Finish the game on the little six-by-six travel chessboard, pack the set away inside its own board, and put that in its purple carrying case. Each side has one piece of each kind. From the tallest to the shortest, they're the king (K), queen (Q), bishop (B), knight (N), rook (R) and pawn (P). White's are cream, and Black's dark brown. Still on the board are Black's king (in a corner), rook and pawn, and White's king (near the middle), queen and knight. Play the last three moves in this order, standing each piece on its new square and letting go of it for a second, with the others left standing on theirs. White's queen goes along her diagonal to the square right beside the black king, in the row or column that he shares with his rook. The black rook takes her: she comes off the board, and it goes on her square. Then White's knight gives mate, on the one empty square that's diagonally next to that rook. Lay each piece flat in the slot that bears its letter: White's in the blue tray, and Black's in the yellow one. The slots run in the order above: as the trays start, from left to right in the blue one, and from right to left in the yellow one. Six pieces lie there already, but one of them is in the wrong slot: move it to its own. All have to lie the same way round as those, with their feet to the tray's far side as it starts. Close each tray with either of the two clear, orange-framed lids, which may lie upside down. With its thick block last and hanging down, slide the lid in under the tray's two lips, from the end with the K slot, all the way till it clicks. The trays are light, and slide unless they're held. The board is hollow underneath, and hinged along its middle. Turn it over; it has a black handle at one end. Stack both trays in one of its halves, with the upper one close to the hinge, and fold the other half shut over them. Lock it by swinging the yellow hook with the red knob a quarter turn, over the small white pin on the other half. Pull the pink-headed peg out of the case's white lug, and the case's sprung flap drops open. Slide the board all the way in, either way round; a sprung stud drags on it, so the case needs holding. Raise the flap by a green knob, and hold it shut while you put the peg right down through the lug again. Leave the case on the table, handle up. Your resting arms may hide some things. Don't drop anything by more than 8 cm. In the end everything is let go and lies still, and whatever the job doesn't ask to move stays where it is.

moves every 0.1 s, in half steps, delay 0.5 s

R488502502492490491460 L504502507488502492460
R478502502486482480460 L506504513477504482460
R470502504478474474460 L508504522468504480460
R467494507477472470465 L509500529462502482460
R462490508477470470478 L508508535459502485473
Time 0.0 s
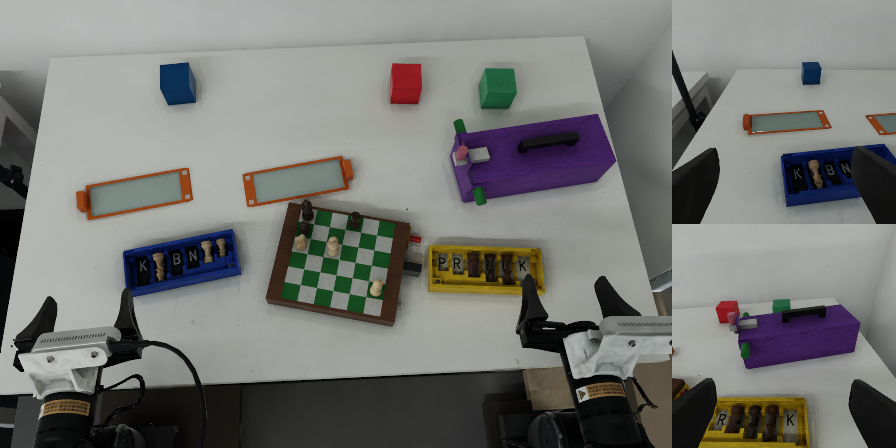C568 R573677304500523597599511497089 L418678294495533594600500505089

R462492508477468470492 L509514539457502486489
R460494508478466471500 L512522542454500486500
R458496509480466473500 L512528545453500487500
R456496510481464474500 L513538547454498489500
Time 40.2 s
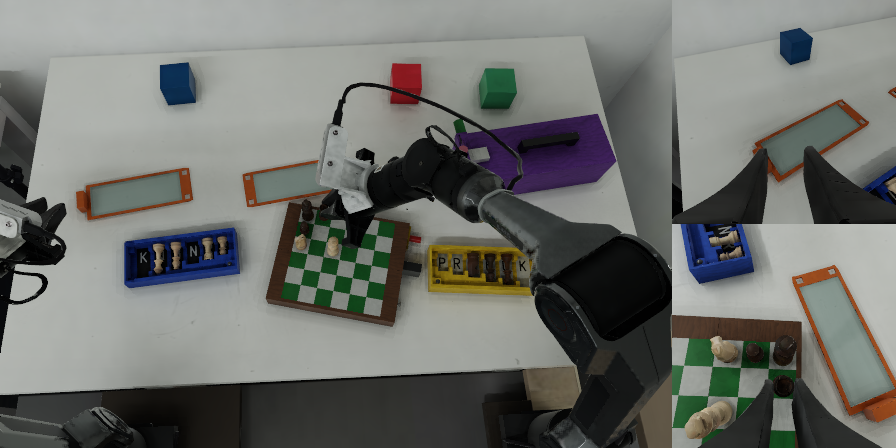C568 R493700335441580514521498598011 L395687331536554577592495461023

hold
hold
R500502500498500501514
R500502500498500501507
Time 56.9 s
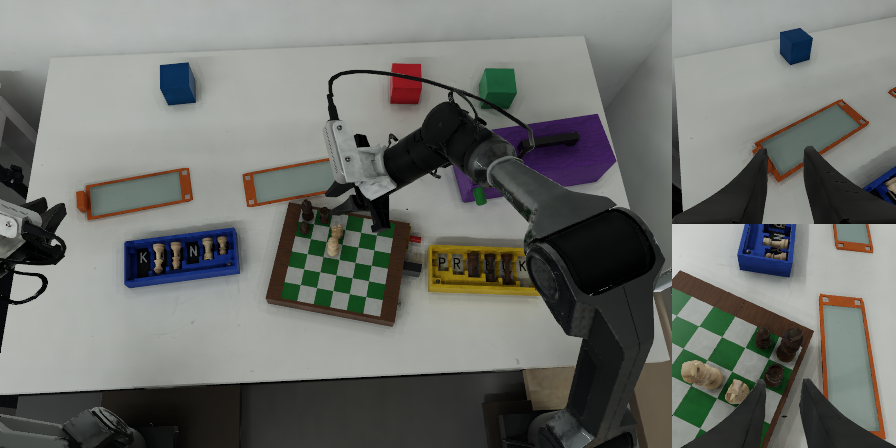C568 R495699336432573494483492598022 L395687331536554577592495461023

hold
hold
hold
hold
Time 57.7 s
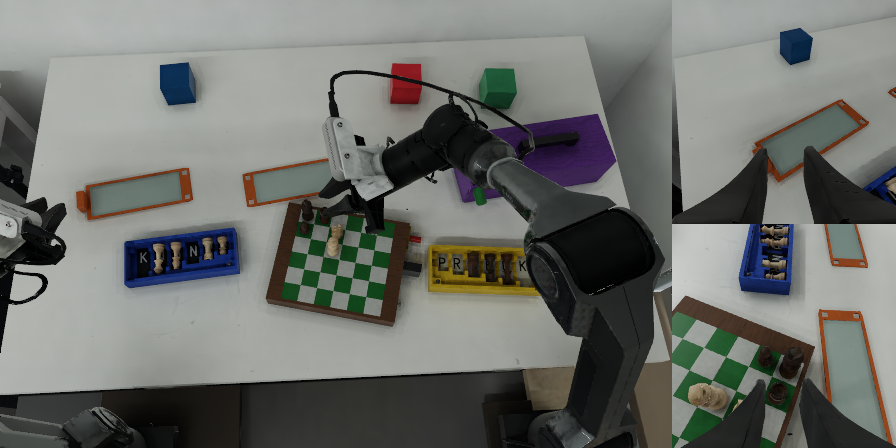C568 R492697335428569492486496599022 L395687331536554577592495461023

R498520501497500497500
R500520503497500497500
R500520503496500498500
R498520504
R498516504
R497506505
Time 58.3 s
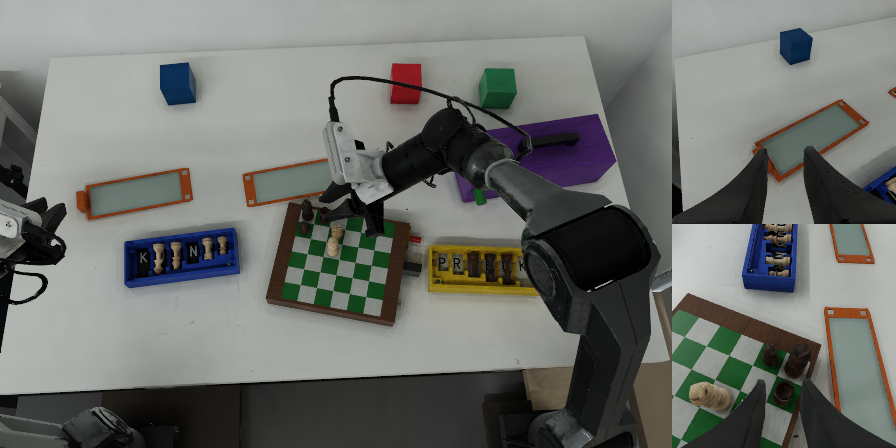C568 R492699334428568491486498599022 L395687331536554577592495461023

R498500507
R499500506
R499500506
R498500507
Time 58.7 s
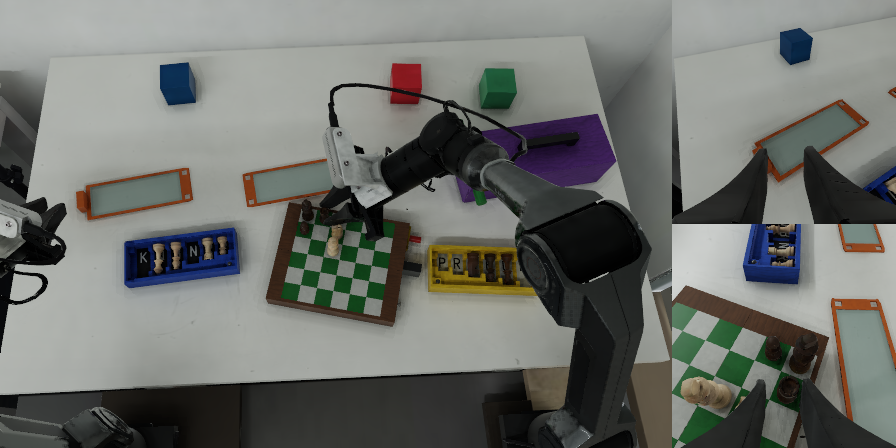C568 R492703333428569489486501599022 L395687331536554577592495461023

R499500506
R499500506
hold
hold
hold
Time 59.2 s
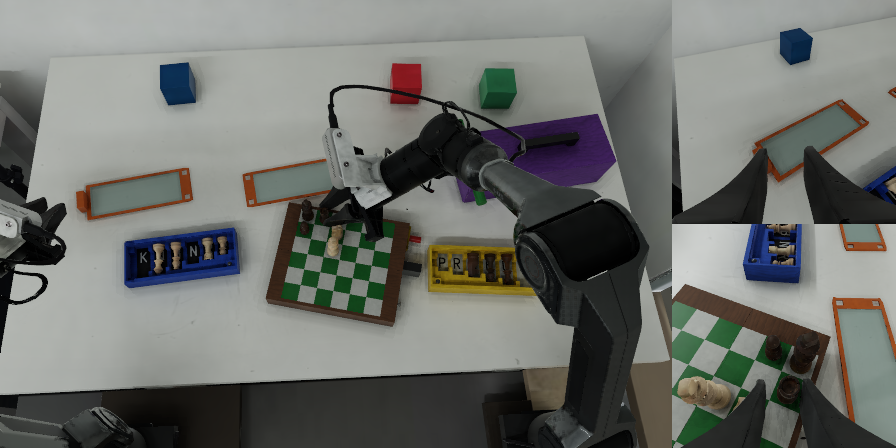C568 R492703333428569488485502599022 L395687331536554577592495461023

hold
hold
R500500500499500498479
R500500500499500498479
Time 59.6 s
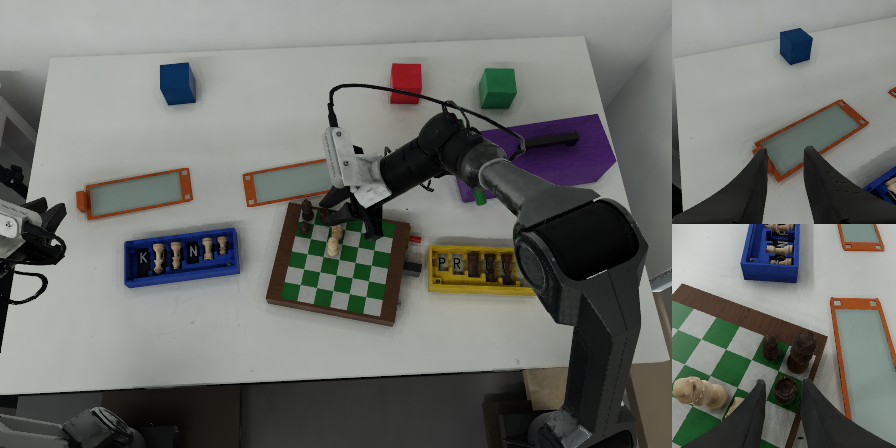C568 R492703334428569489486501599022 L395687331536554577592495461023

R500500497499500498489
R500500497499500498489
R500502497499500498489
R500484497503500500490
R500464497507500502490
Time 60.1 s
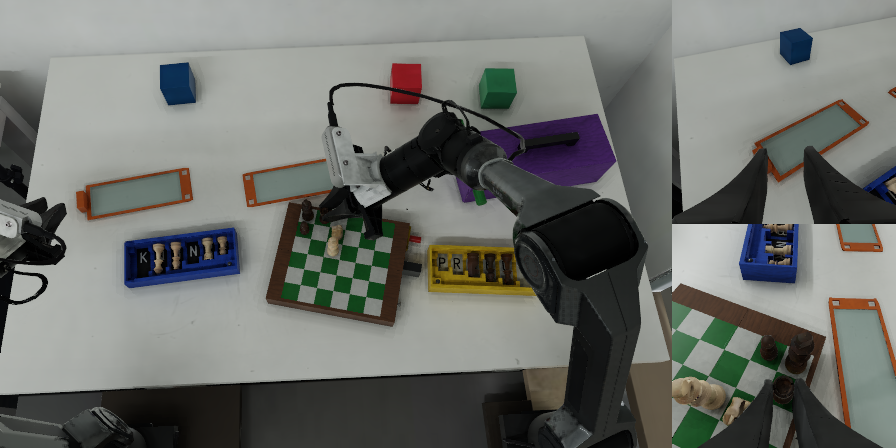C568 R492703334428569489486500599012 L395687331536554577592495461023

R500458497513496497490
R502460496516492492490
R506476492520486481490
R511486494523482471490
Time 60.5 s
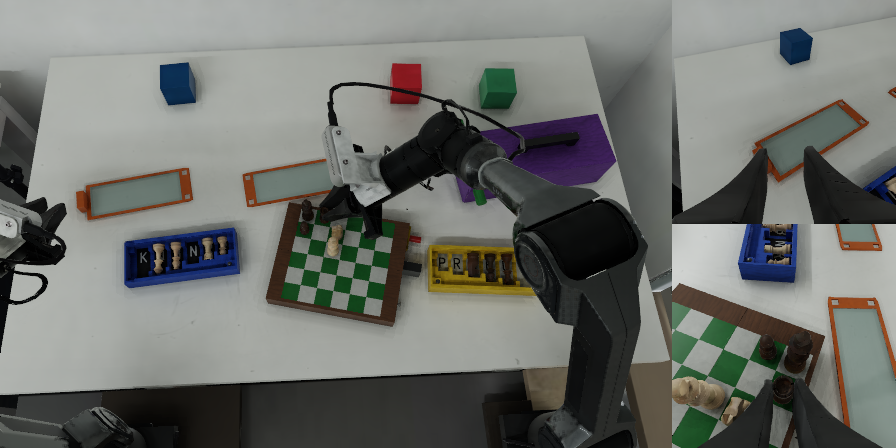C568 R492703334428569489486501599012 L395687331536554577592495461023

R516492494526480465490
R522494495528482461490
R530494493528484461490
R536494493529486460490
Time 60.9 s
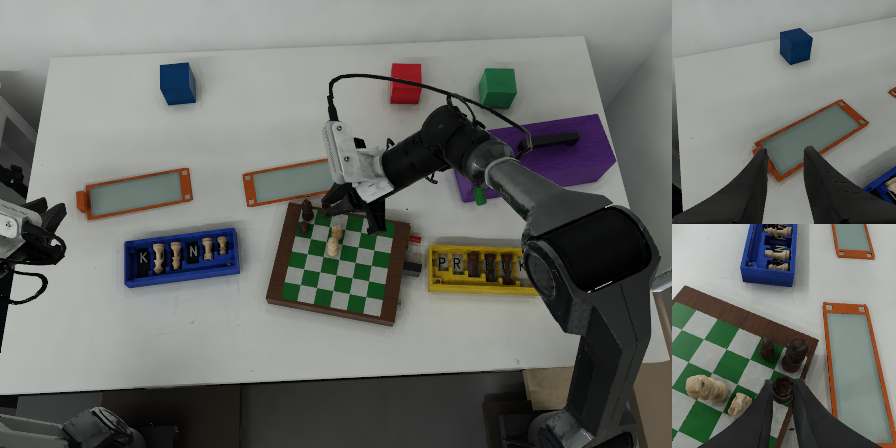C568 R493699334431572492483495599012 L395687331536554577592495461023

R542494494530486462490
R546496493532488460490
R545500494529488463490 L530500498500502500500
R544502497527490467490 L560500494502504499500
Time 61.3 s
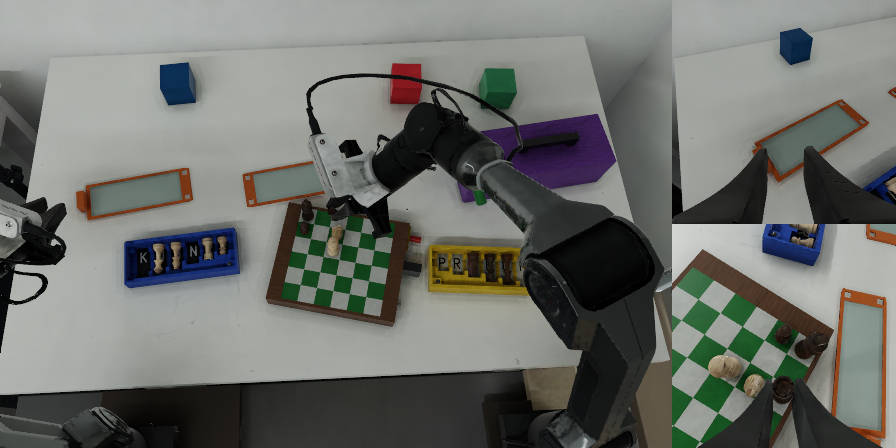C568 R496699332446584493470489595012 L395687331536554577592495461023

R540502501525490471490 L582500492502506499500
R528500505520492481490 L556496495
R526500507522492482490 L556496495503504503500
R531500506525490480490 L564498496503506503500
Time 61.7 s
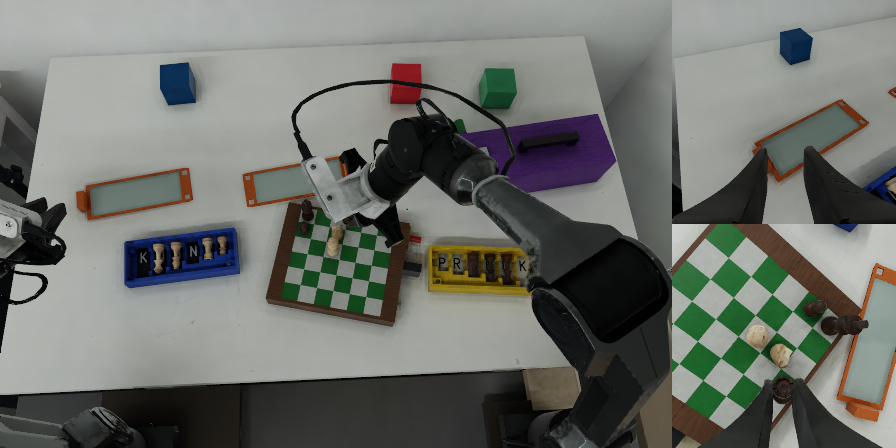C568 R503698328466594499459486590012 L395688331536554576592495461023

R538502502526488475490 L580500493504508502500
R526502509523488481490 L556500495504506502500
R527502511523488481490 L556498495504506502500
R530502508525486480490 L566498495501506502500
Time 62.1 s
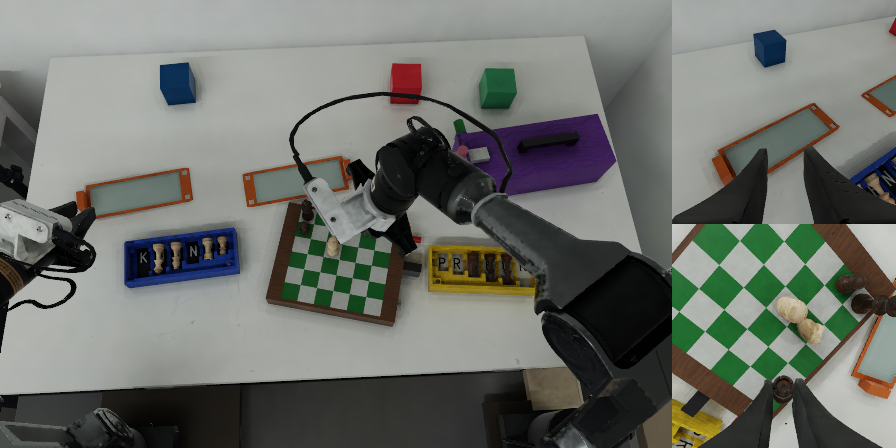C568 R509698326479598505453485587012 L406688329540553575590493458023

R539504506528482474490 L582500492501508502500
R529502513523484481490 L557500494
R527502514524484482490 L557500494503504500500
R527502511525480480490 L566500495503506500500
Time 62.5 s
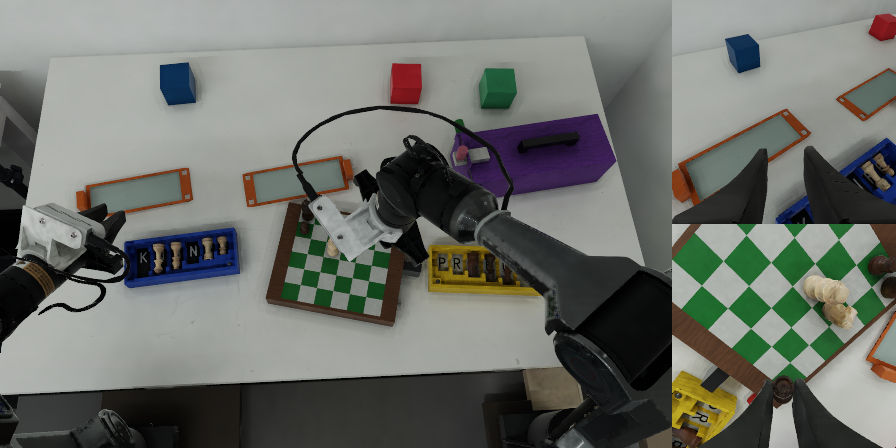C568 R515698324490599511448485584012 L417688328543551574588493454023

R536504509526478475490 L582500492503508500500
R524504514523480481490 L556500495503506500500
R524504514523480481490 L556500495504506502500
R526504512525476480490 L567498493504508502500
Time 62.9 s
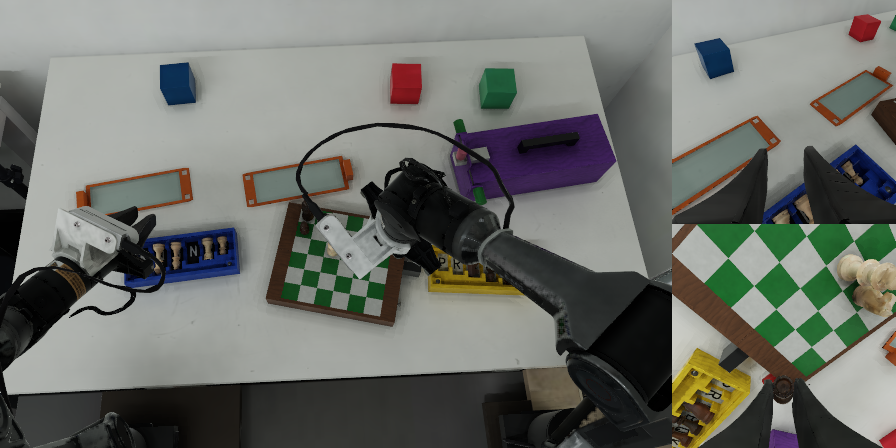C568 R520698322500598517443486581012 L428688327546551573587493451023

R533504509526474475490 L585498492504510502500
R524504514520476481490 L559496495503506500500
R520504515520476481490 L559496495503506500500
R522504513520472478490 L570496494504508499500
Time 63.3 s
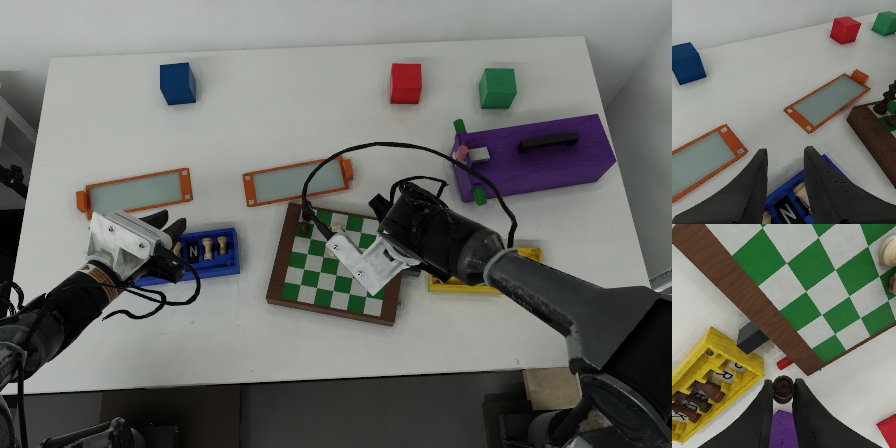C568 R526699320508597524437486576012 L439688326549550572585492448023

R530506511522470474490 L587496492506512501500
R520504515519472479490 L561496496506508501500
R519506513519472479490 L561500496504508502500
R519506513519468479490 L576498497506510501500
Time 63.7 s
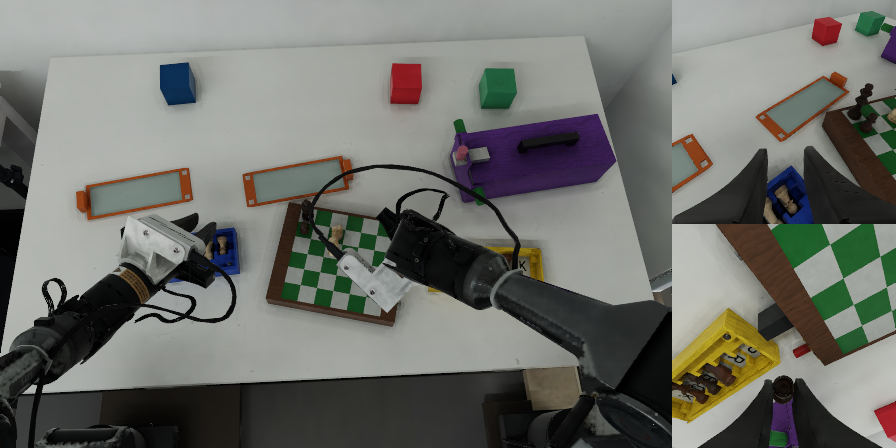C568 R531699319515593533431486571012 L450689325551550570583492445023

R525508511521464475490 L593496496506514501500
R517504514517470480490 L568490501507512499500
R514506514516468479490 L571488501507512499500
R513508513516466476490 L581488497509512498500
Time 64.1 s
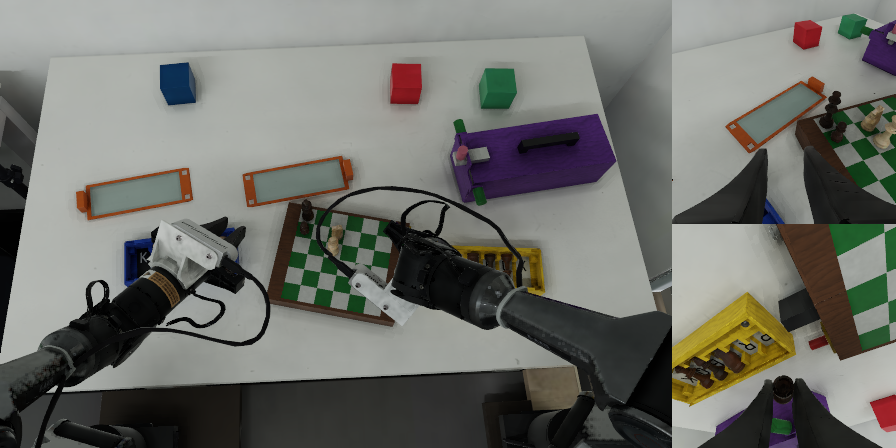C568 R536700318520590540424488564012 L461689323553549569582492443023

R519510510518462472490 L600486495509514498500
R513506513515468477490 L574484498509512498500
R510506512513468478490 L572482500510512497500
R507508512513466478490 L576482497510514497500
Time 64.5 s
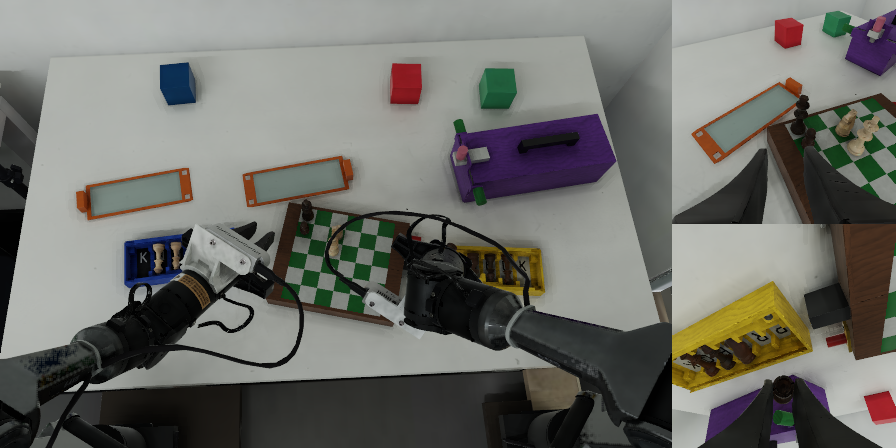C568 R539701317522586547418490557012 L470691322556549567580491440023

R510510512512466477490 L581482497510514497500
R507508512512468477490 L574476498512514495500
R503506513512472480490 L561476498512512495500
R506510511511466475490 L546476498513510497500
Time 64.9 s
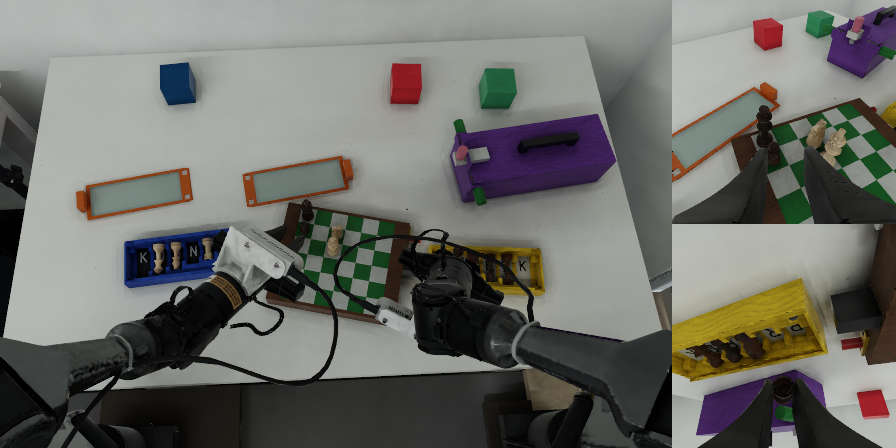C568 R543702316523581553413494548012 L481691321558549565578491438023

R509514511511460473490 L533474502513510497500
R509516511511458470490 L525472502512510495500
R503510510509466477490 L525470502512510495500
R499510511508468478490 L525468502512510495500
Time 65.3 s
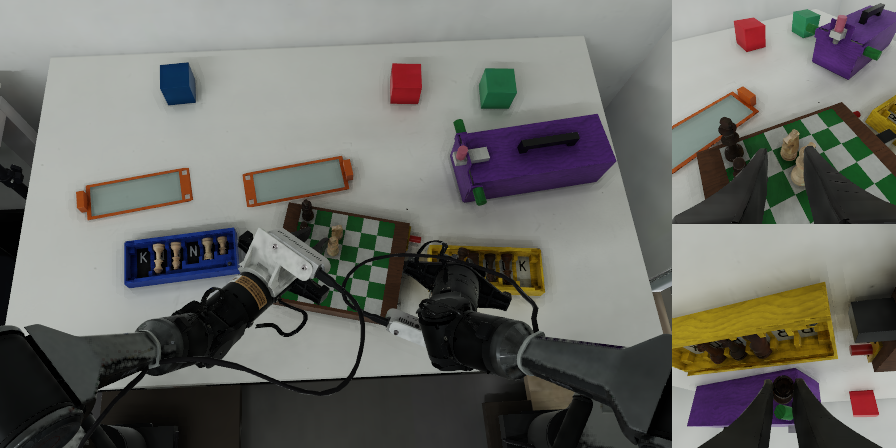C568 R545703315523578559408497539012 L491693321560549563576491435023

R499514511508468475490 L525468502512510495500
R501518510508466472490 L520474502510508497500
R501520510508464472490 L514480498507506496500
R501516510506468476490 L507486499506504498500
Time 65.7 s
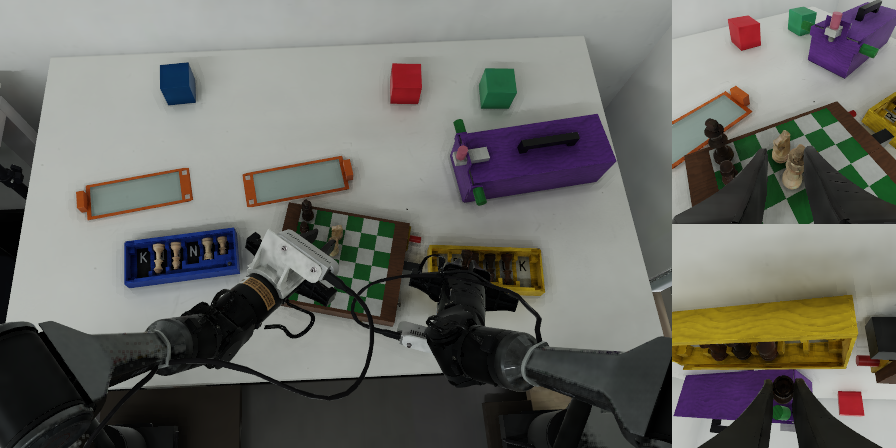C568 R547705315520574564404502528012 L492694320560549563576491435023

R499510508505476481490 L504492499
R498508510503480482490 L502494499
R499506508503484482490
R499506508503484482490
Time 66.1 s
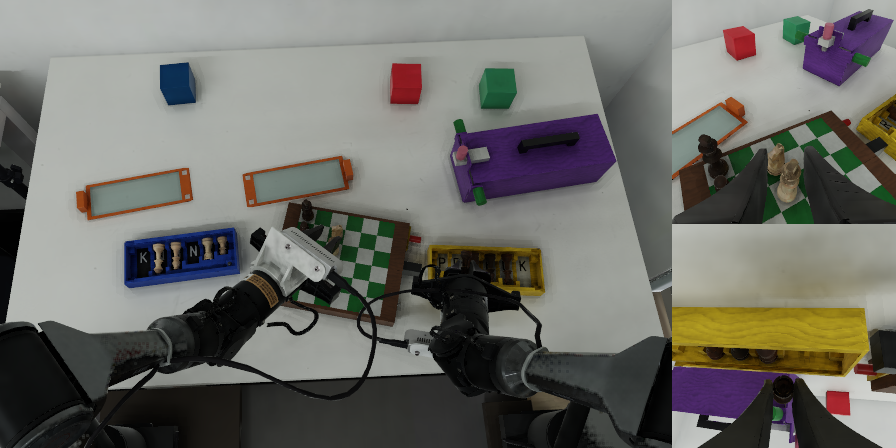C568 R547706315518572567402505521012 L494691321562547563574492433023

R499504508503484482490
R499502508504486486490
R501498507504490489490
R502496506505494493490
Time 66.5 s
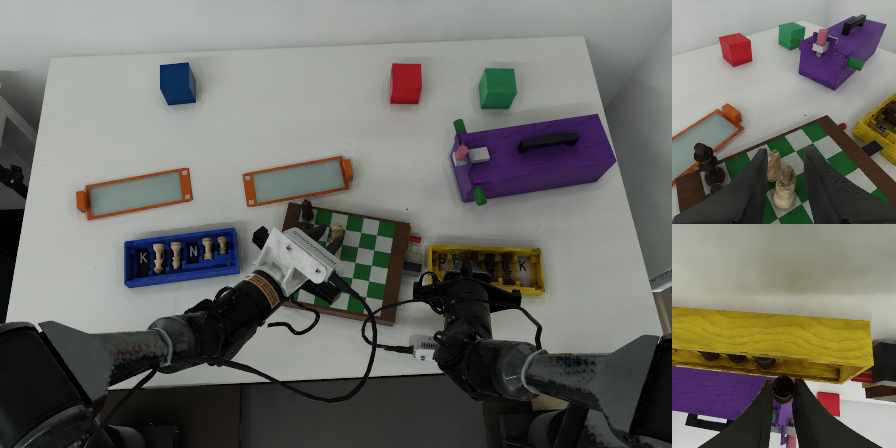C568 R547707315515571569401508514012 L495690321563545563573493432023

R503496503
hold
hold
hold
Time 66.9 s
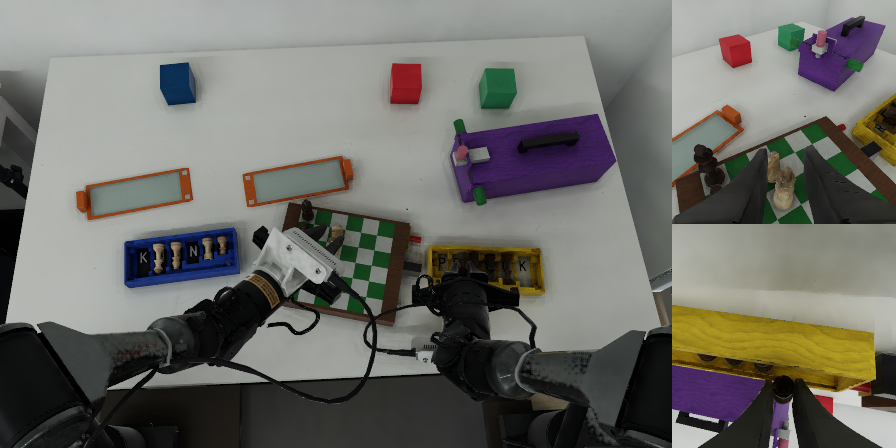C568 R547708316515570570401513509012 L495690321563545563573493432023

hold
R498498504500500500490 L497512497497500503500
R494496508500498497490 L495522494495500504500
R494504505498498494490 L495538494494500508500
